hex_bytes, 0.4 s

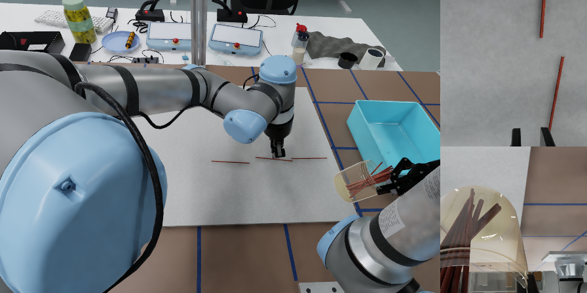R 437 542 311, -86 50 -5, 6 0 -100, 4. L 210 615 468, 21 98 4, -2 -4 100, 18. Camera 711, 6 79 62, 100 -7 0

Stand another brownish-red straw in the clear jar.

800800800800800800FFF9C783F86383391B828CCB
